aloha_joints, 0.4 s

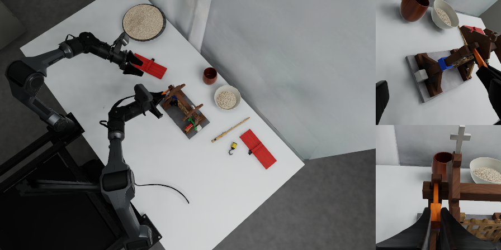R joints 61 130 -100 -77 56 102, 417 89 174, 91 0 -41, 1 -100 1, 9. L joints 17 100 -66 -68 59 64, 418 241 199, 49 -71 -51, -37 -70 62, 99. Camera 259 -277 1132, 16 20 -97, 77 -64 0
[0.290, 1.739, -1.144, -1.185, 1.028, 1.121, 1.00, 1.062, 2.262, -1.744, -1.342, 0.977, 1.779, 0.09]

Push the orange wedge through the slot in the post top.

[0.290, 1.739, -1.144, -1.185, 1.028, 1.121, 1.00, 1.054, 2.269, -1.755, -1.338, 0.975, 1.756, 0.00]
